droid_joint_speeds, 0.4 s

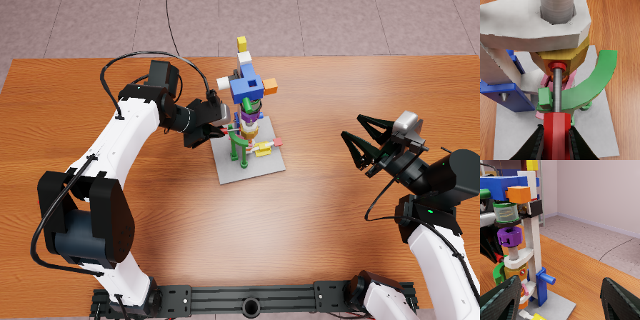R joints -19 64 30 33 -63 0, 325 -207 295, 73 69 0, 68 -73 -2, 53. L joints -8 111 88 -51 44 70, 392 75 165, 9 -71 -69, -99 -10 -2, 16. Camera 58 35 795, 37 -1 -93, -2 -100 1

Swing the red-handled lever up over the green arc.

[0.00, 0.00, 0.00, 0.00, 0.00, 0.00, 0.42, -0.01, -0.08, -0.10, 0.11, -0.04, -0.13, 1.00]
